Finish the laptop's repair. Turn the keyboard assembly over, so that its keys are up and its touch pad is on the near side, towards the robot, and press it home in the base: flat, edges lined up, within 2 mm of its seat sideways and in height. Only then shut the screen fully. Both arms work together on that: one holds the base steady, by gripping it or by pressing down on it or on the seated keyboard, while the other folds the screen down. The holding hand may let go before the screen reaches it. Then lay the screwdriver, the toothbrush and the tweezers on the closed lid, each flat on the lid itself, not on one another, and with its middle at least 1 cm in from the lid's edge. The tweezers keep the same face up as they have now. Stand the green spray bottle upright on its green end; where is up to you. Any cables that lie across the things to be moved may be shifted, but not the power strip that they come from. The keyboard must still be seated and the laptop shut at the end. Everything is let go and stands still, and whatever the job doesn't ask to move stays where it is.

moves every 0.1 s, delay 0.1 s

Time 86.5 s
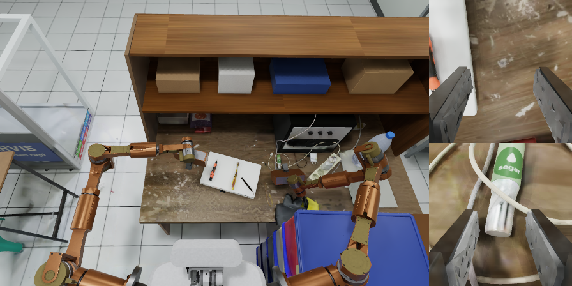C561 R601830394494569572600500509024e657712343 L481798385503600509404500529034e398714357

R500499503500505500500
R500499502500505500500
R499499502501504500500
R499500502501503500500
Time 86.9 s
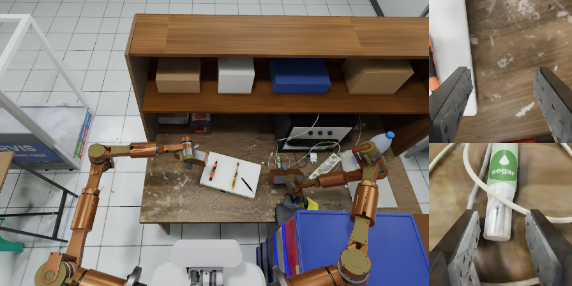C561 R601830395499569572600500502024e656713344 L481798385503600509404500529034e398714357

R500501502
R500501503500502500500
R500500503
R499500503500502501500
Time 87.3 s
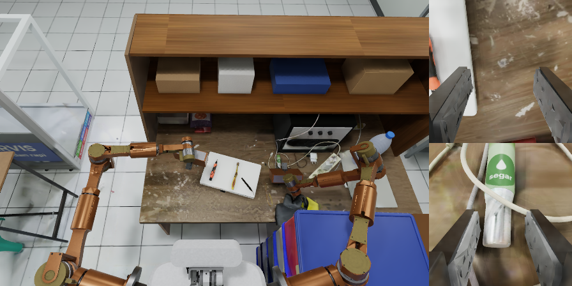C561 R601830396501569572600500499024e654714344 L481798385503600509404500529034e398714357

R500500502
R500500501500501500490
R500500500500501500490
hold
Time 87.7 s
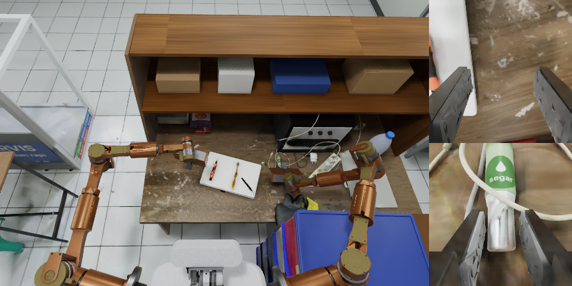C561 R601830396502569572600500497017e654715344 L481798385503600509404500529034e398714357

hold
hold
hold
R499500500500500500493
R499500500500500500493
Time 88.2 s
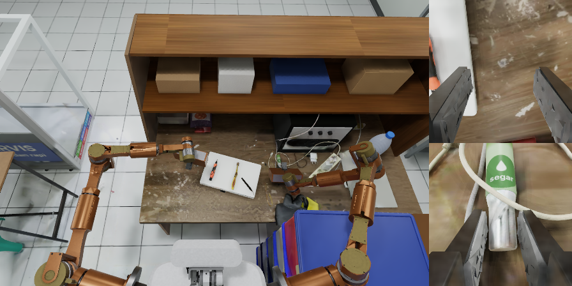C561 R601830396502569572600500497015e654715344 L481798385503600509404500529034e398714357

R500499500500500500494
R500499500500500500494
R500500500500500500494
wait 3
R500497496499500500490
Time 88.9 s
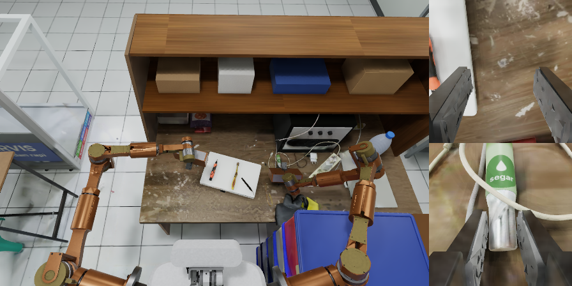C561 R601830396502569572600500497015e654715345 L481798385503600509404500529034e398714357

R500495492498500500490
R499495489496500500490
R500496488495500500490
R500495487495500500490
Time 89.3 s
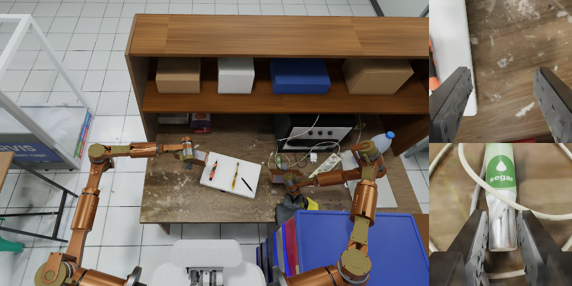C561 R601829393503572569600500496015e654712344 L481798385503600509404500529034e398714357

R500495487494500500490
R500495487494500500490
R500497493
R500497492497500500490
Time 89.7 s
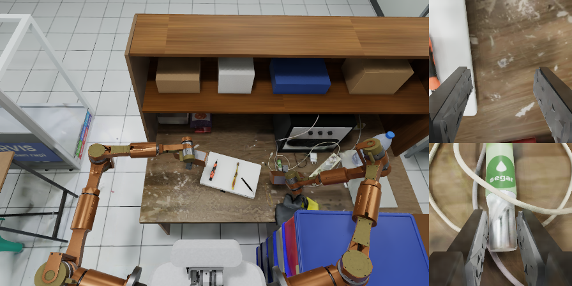C561 R601827388503577563600500496015e656708344 L481798385503600509404500529034e398714357

R500497488495500500490
R499496487494500501490
R499496487494500501490
R500495486494500500490
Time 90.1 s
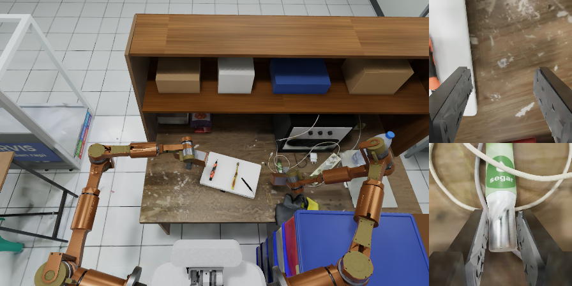C561 R601826383502582557600500496015e657704343 L481798385503600509404500529034e398714357

R500496489496500500490
R500496490495500500490
R500495488493500500490
R500494487493500500490
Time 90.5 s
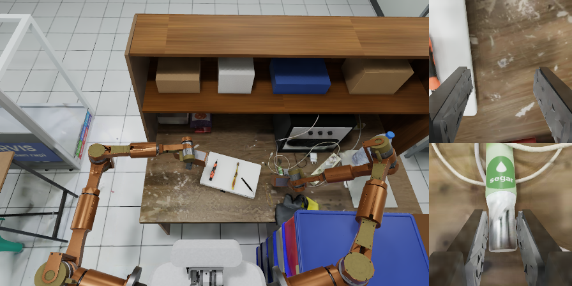C561 R601824377502586550600499497015e657700343 L481798385503600509404500529034e398714357

R500494487493500500490
R499494487493500501490
R499496493496500501490
R500490491491500500490e496478499
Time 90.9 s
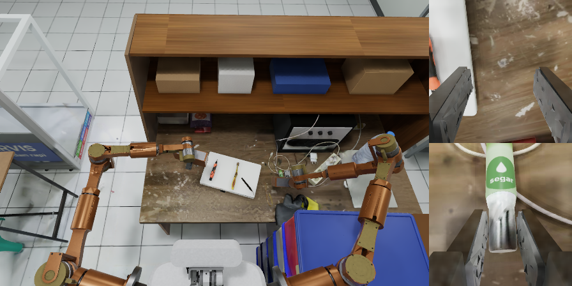C561 R600822372502591542600500497015e658694342 L481798385503600509404500529034e398714357

R500482486484500500490e497466497
R499468495482501501490
R499461500482501501490
R499475502491501501490
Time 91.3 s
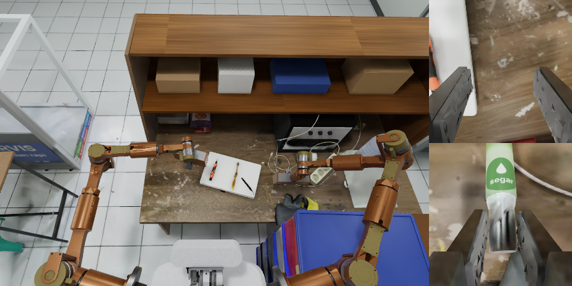C561 R600813367501598519600499498015e658684340 L481798385503600509404500529034e398714357

R499492501
R500500500
hold
hold
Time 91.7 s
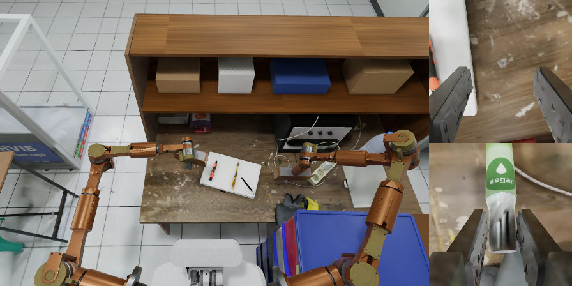C561 R600809368501599515600500497015e659680338 L481798385503600509404500529034e398714357

R496502496493504501490
R491503492486507503490
R492502494490505503490
R493503494490505503490
R491503491486507503490
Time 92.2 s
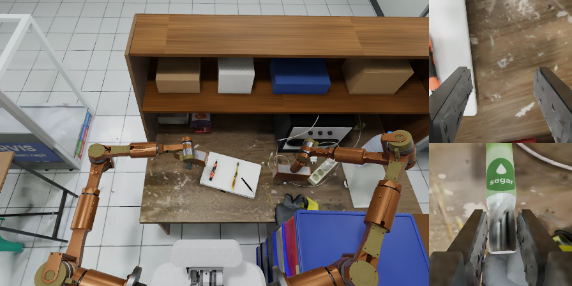C561 R598810365498600500599502490015e658683340 L481798385503600509404500529034e398714357

R494503494491506502490
R493503494491505503490
R490503492486507503490
R493503494490506502490
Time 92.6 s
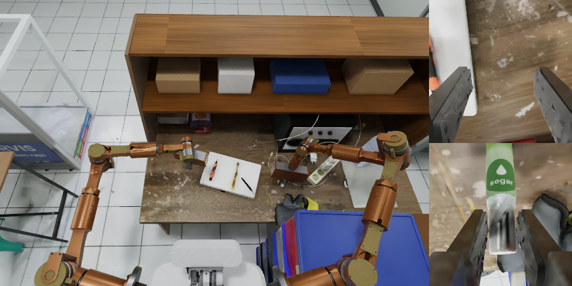C561 R595811362493598483598503481015e658688341 L481798385503600509404500529034e398714357

R493503494491505502490
R492502493489505503490
R493503494490505503490
R493503494491505502490
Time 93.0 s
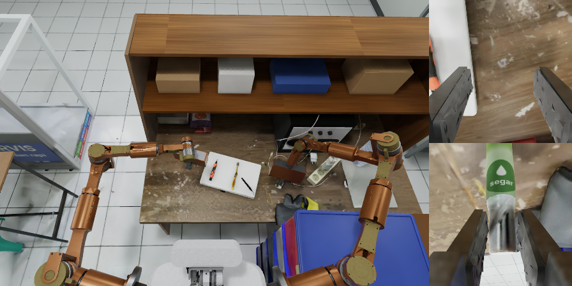C561 R591812360488594470596504472015e656693343 L481798385503600509404500529034e398714357

R493502494491505502490
R493502495491504503490
R495502496492504502490
R495502496493504501490
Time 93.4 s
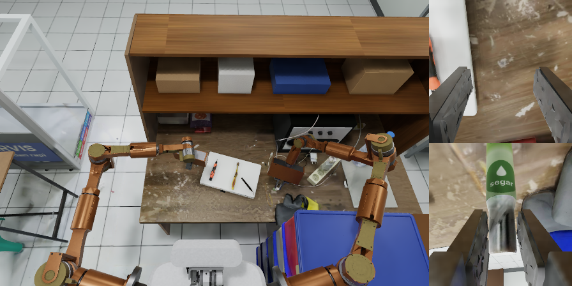C561 R589812357482589459594503466015e654699344 L481798385503600509404500529034e398714357

R495502496494503502490
R496502496494502502490
R497502496495503501490
R496501497495503501490
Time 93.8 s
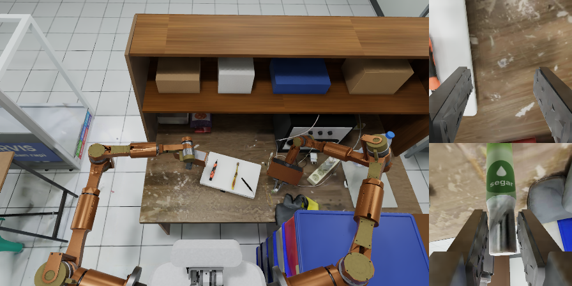C561 R587813356478585452592502461015e653703345 L481798385503600509404500529034e398714357

R497501498496502501490
R497501498497501501490
R498501498497501501490
R498501498497502501490
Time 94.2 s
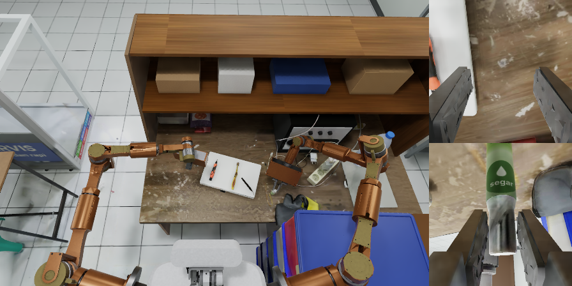C561 R586813355476582448591501459015e652705346 L481798385503600509404500529034e398714357

R498501498497502500490
R498501499497501500490
R498500499497501501490
R498500498497502501490
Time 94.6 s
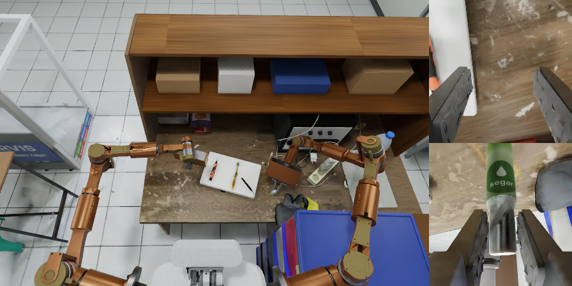C561 R585813354474579445590499457015e651707346 L481798385503600509404500529034e398714357

R498501498497502501490
R498501499
R498501498498501500490
R498501498497501501490
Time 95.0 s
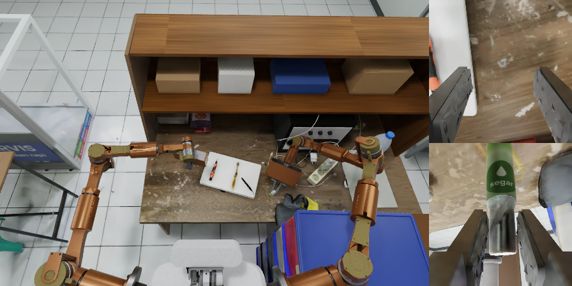C561 R584814353472577442589499455015e651709346 L481798385503600509404500529034e398714357

R498501499497501501490
R498501499497502501490
R498501499
hold
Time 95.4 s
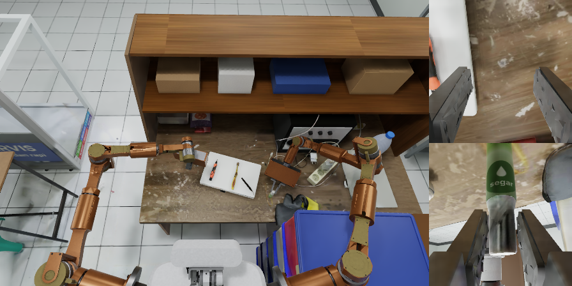C561 R583814353470574440588498453015e650711347 L481798385503600509404500529034e398714357

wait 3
R500501500
R500502500
R500502500
R500502500
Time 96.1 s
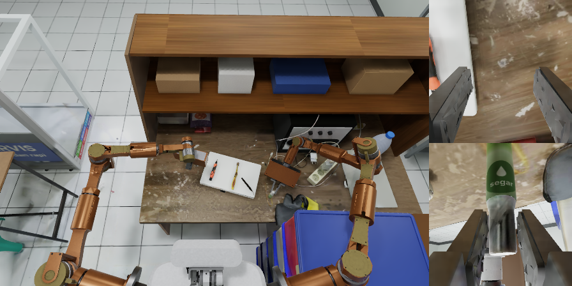C561 R583814353470574440588498453015e650711347 L481798385503600509404500529034e398714357

R500502500
R500502500
R501503500
R500503500
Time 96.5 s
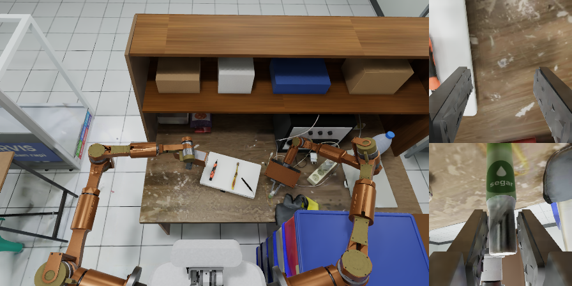C561 R583815353470574440588498453015e650712347 L481798385503600509404500529034e398714357

R500503500
hold
R500502500
R500502500
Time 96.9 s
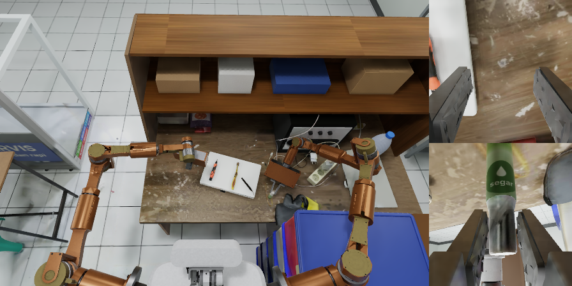C561 R583816353469573439588498453015e650712347 L481798385503600509404500529034e398714357

R500500500
R500500500
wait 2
R500500500500500500514
R500500500500500500514
R500499500500500500521
R500499500500500500516
R501491501
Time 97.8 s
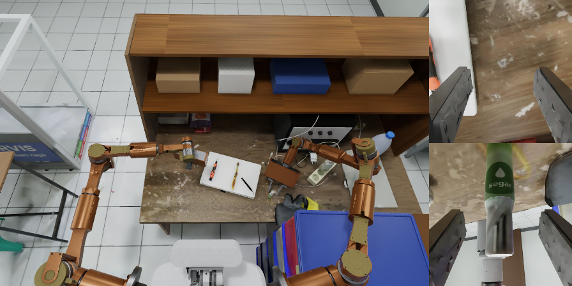C561 R583816353469574440588498453042e650712347 L481798385503600509404500529034e398714357

R501482502
R501465502
R501452502
R500469503
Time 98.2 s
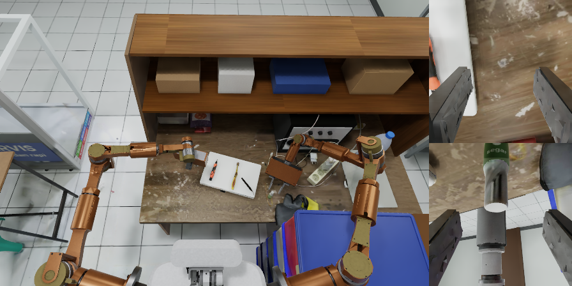C561 R583806353470574439588498453044e652707346 L481798385503600509404500529034e398714357

R500491502
hold
hold
hold
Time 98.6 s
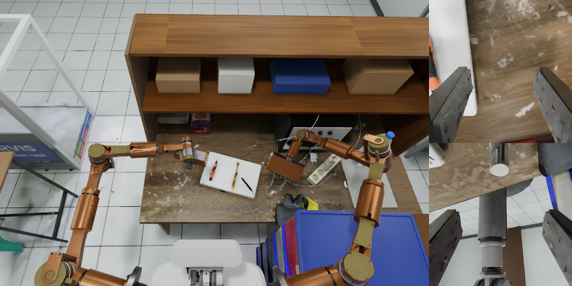C561 R583800354469574440588499453044e654703345 L481798385503600509404500529034e398714357

hold
hold
hold
hold
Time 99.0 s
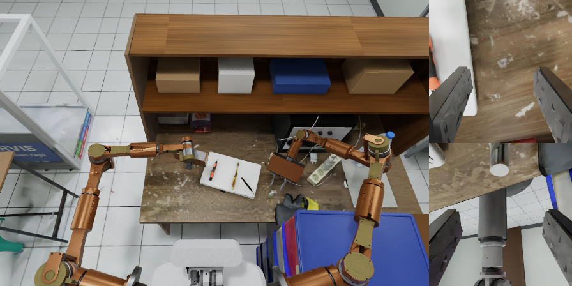C561 R583801354469574440588498453044e654703345 L481798385503600509404500529034e398714357

hold
hold
hold
hold
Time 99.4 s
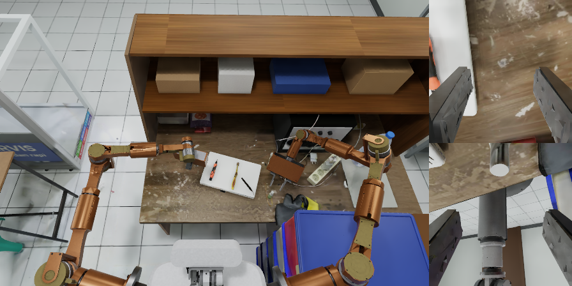C561 R583801354469574440588498453044e654703345 L481798385503600509404500529034e398714357

hold
hold
hold
hold
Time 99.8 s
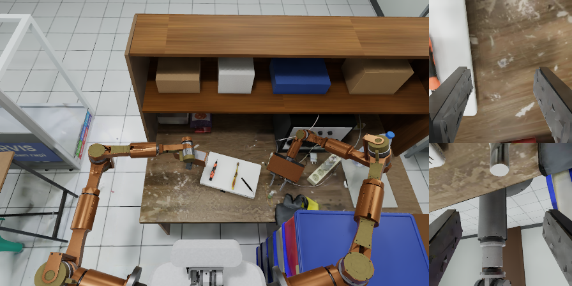C561 R583801354469574440588498453044e654703345 L481798385503600509404500529034e398714357

done
